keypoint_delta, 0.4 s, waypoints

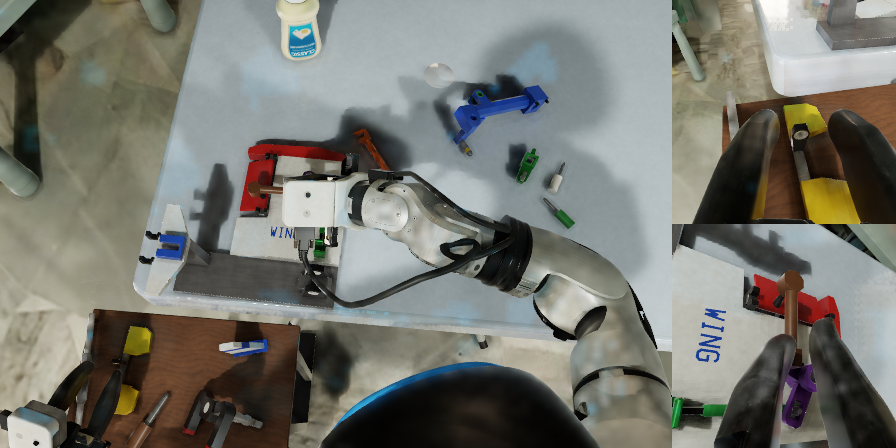R -44 588 262, -69 61 39, 5 -50 87, 17. L -278 640 52, 30 27 92, 95 -1 -31, 26. Camera 661, 0 94 35, 100 0 0

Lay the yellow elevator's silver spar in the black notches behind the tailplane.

R500500500501498504500502496 L520521466466486521454485506
